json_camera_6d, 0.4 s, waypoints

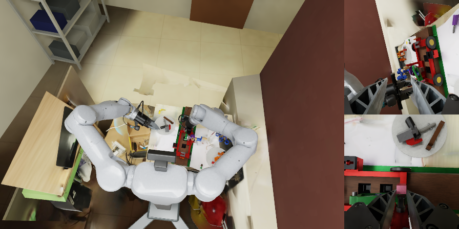R 93 97 1365, -27 42 87, 20 -86 48, 14. L -86 83 1225, 83 52 21, -35 19 92, 35. Camera 1355, 2 -48 -88
{"right": {"position": [0.093, 0.097, 1.365], "rotation": [-0.942, -0.301, -0.152, 0.197, -0.858, 0.475], "gripper": 0.014}, "left": {"position": [-0.086, 0.083, 1.225], "rotation": [-0.434, 0.835, -0.338, -0.347, 0.191, 0.918], "gripper": 0.035}}

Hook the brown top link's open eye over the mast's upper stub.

{"right": {"position": [0.093, 0.100, 1.367], "rotation": [-0.942, -0.300, -0.149, 0.198, -0.858, 0.475], "gripper": 0.025}, "left": {"position": [-0.086, 0.083, 1.225], "rotation": [-0.434, 0.835, -0.339, -0.348, 0.192, 0.918], "gripper": 0.036}}
